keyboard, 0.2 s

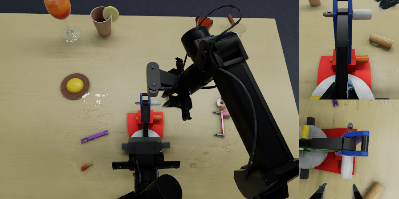R 43 598 276, -51 86 -7, -4 6 100, 26. L -10 659 181, -1 38 92, 100 0 1, 14. Camera 746, 0 91 42, 100 0 0

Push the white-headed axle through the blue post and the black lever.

R> d18 r16 s13 e3 j6 z41 L> z19
